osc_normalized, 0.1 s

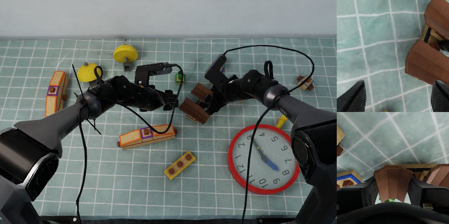R 399 -123 36, 27 41 -87, -81 59 2, 43. L 357 8 84, 25 -52 -82, -18 -85 49, 54. Camera -7 -3 852, 40 0 -92, 1 -100 0

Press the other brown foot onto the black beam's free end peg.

[0.061, 0.012, 0.102, 0.020, -0.075, -0.015, 1.00, 0.000, 0.000, 0.000, 0.000, 0.000, 0.000, -0.12]
